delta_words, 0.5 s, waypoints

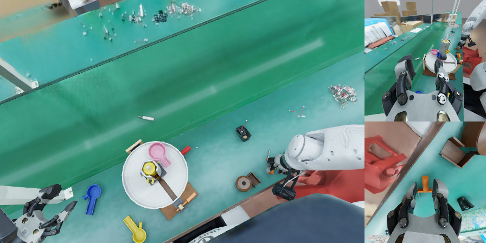R 364 879 102, -5 99 -12, -93 0 36, 39. L -296 580 2, 63 8 78, 78 0 -63, 50. Camera 910, 0 95 33, 100 0 0

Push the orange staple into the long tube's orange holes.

R left 1 down 16 near 1 tipnear 1 close 1 L right 0 tipaway 0 open 1
